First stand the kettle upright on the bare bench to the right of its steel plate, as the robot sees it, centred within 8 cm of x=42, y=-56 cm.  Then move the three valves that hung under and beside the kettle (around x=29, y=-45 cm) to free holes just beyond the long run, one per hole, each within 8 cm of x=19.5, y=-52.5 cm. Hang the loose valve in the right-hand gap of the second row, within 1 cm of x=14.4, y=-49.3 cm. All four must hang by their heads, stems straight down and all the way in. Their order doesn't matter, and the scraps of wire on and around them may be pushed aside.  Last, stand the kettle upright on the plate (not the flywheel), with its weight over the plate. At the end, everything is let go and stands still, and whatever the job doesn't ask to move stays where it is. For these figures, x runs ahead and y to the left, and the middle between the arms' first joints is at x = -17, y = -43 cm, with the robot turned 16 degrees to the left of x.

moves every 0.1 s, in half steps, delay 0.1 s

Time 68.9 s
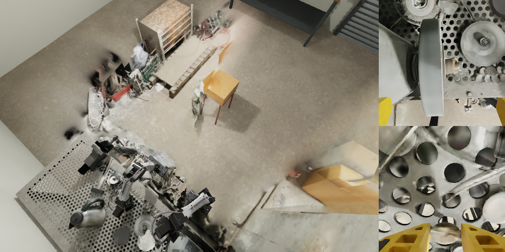C567 R391902257497600496461503592032 L465831207465585461426501568094

R512518513504498496500
R508510509
R504504502
R506480497
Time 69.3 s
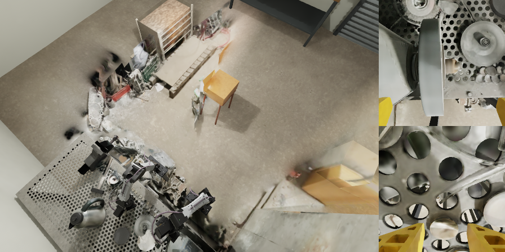C567 R392904259499600498461501592037 L465831207465585461426501568094

R504456493
R505454485499496499500
R497454465491490503500
R503462448489476505500
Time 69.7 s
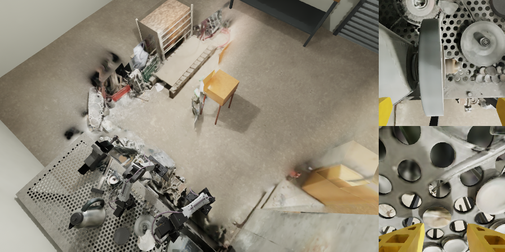C567 R393902260501600502460498592038 L465831207465585461426501568094

R510472441491464503500
R516482433494454503500
R518490431496450501500
R517492437496450501500
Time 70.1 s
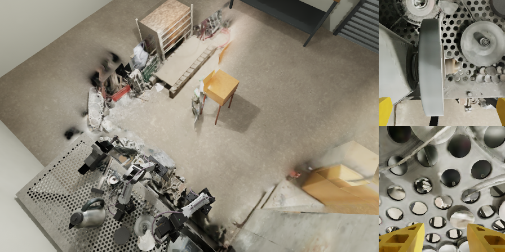C567 R394900253500600500445500584038 L465831207465585461426501568094

R513492441496452501500
R507492449496462501505
R504496458496472501505
R500510462496484501500
